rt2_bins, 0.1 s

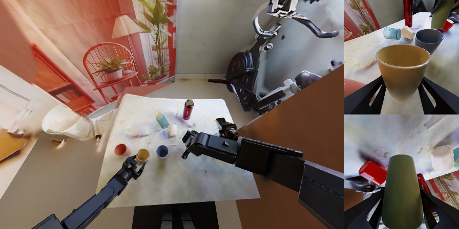R 426 -106 110, 53 -14 -83, 51 84 18, 68. L 309 201 88, 75 -45 -48, -58 -80 -15, 60. Base. Camera 217 24 760, 50 0 -87, 0 -100 0

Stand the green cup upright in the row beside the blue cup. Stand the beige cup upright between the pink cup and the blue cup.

0 119 136 128 119 118 141 184 134 128 127 116 117 137 207 128 128 128
